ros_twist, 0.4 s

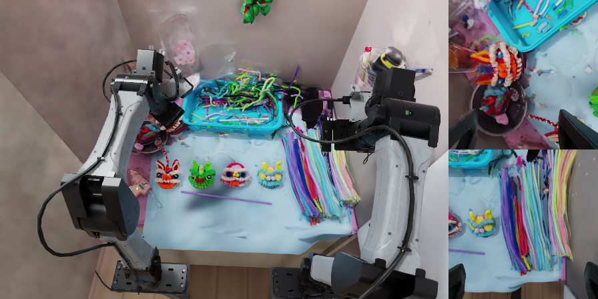R 276 -262 314, 46 2 -89, 1 -100 -1, 97. L 414 194 243, 49 -3 -87, -58 -75 -30, 66. Camera -106 1 860, 54 3 -84, 4 -100 -1

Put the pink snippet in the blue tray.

right_twist: {linear: {x: 0.000, y: 0.000, z: 0.000}, angular: {x: 0.00, y: 0.00, z: 0.00}}
right_gripper: {position: 0.098}
left_twist: {linear: {x: -0.097, y: 0.048, z: 0.061}, angular: {x: -0.21, y: 0.00, z: 0.45}}
left_gripper: {position: 0.078}
